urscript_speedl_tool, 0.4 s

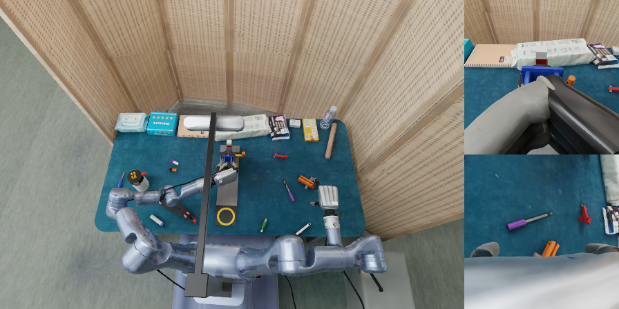R 376 1128 390, -38 80 47, 4 -49 87, 96, tips -13 75 142, -19 157 146, -29 85 92, -45 83 82, -60 78 70. L -21 1094 518, 5 49 87, 100 -3 -4, 38, tips -2 90 120, 16 122 145, 19 65 66, 34 65 59, 50 71 53. Camera 1322, 0 89 46, 100 0 0

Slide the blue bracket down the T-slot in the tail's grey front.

speedl(in_tool([0.000, 0.000, 0.000, 0.00, 0.00, 0.00]), a=5) # right
rq_move(0) # right
set_thumb([0.000, 0.000, 0.000]) # right
set_index([0.000, 0.000, 0.000]) # right
set_middle([0.000, 0.000, 0.000]) # right
set_ring([0.000, 0.000, 0.000]) # right
set_little([0.000, 0.000, 0.000]) # right
speedl(in_tool([-0.027, 0.000, 0.014, 0.00, 0.01, 0.00]), a=5) # left
rq_move(255) # left
set_thumb([0.000, 0.000, 0.000]) # left
set_index([0.000, 0.000, 0.000]) # left
set_middle([0.000, 0.000, 0.000]) # left
set_ring([0.000, 0.000, 0.000]) # left
set_little([0.000, 0.000, 0.000]) # left
